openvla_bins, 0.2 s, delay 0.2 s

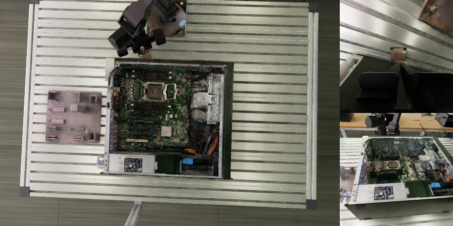R -102 -237 1357, 11 38 92, 96 -29 1, 1. Camera 1399, 0 -5 -100

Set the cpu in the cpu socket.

128 129 133 128 129 127 121
